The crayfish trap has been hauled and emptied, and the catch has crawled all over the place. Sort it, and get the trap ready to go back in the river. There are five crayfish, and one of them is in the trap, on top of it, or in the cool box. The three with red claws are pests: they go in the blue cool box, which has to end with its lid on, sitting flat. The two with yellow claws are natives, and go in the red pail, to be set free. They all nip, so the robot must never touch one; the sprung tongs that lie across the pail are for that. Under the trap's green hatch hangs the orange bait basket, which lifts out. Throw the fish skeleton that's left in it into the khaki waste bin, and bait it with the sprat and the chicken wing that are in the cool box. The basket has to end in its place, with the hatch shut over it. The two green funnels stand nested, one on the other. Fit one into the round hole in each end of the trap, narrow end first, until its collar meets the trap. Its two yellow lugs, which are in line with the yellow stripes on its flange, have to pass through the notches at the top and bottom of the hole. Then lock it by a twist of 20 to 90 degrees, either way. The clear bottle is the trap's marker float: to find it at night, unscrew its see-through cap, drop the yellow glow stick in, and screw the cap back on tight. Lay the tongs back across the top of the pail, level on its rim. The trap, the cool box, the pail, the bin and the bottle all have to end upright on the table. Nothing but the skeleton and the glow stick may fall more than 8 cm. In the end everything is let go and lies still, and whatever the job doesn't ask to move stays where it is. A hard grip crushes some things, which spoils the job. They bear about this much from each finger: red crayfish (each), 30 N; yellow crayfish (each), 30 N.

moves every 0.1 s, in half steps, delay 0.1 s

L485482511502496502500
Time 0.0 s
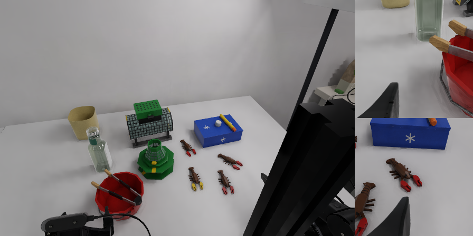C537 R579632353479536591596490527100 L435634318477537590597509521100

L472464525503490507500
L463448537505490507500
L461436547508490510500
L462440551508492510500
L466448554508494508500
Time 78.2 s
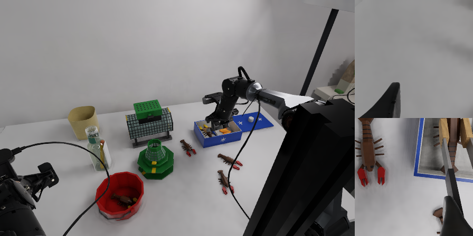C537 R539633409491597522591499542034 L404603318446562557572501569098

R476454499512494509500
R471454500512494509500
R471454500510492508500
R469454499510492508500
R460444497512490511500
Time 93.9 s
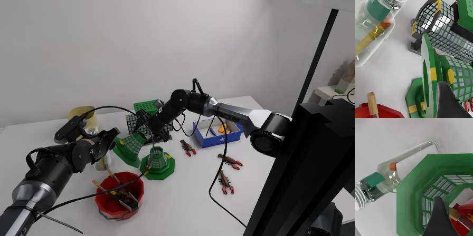C537 R464621379434574508569565468050 L445605357501559580576447538027

R491458512505504513500
R494462511506504511500
R494472507505502507500
R497482503
R498492502
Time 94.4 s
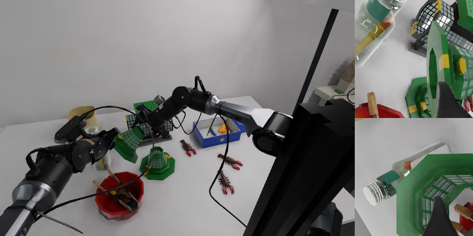C537 R463616381430571511565569468050 L445605357501559580576447538027

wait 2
R502506498
R502506498
R502506498
R502506498
R502506498
R502506498
R500506498
R500504498
R502504498
R500504500
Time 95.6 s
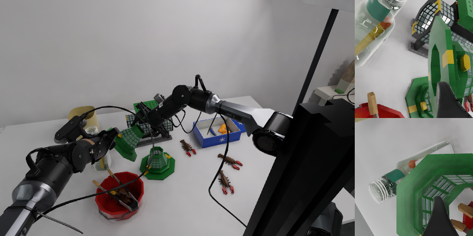C537 R462615381429570511564570468050 L445605357501559580576447538027

R500504500
hold
L498512520
L493526539
L494530548
L496530546
L498516528
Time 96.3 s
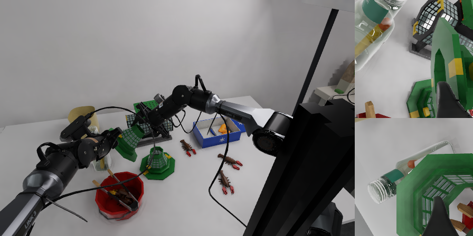C537 R463615381430570511564570468050 L445610363502560580577448537027

L497504516
L497498505
L497496503
L497496503502500498473
L497498503502500498473
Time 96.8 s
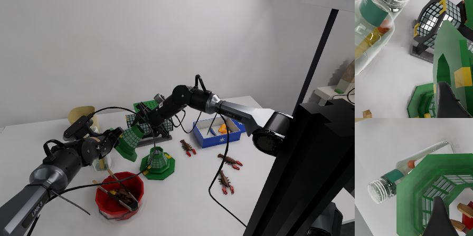C537 R463615381430570511564570468050 L445611365502560580577448537020

L498498502502500498487
L498498502502500500495
L498498500502500502495
L500498500502500502495
hold
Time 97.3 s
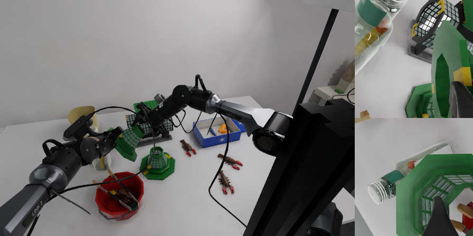C537 R463615381430570512564570468050 L445611366502559580577447537006

hold
hold
hold
hold
R498500498
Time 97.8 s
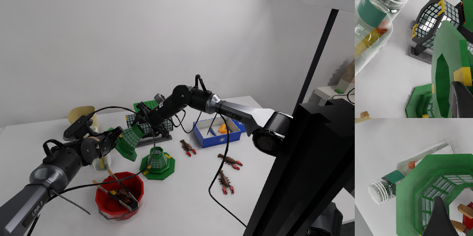C537 R463615381430570512564570468050 L445611366502559581577447537006

R499500496500500500505
R499500496
R499500496498500500518
R499500496498500500518
R506494493498500500518
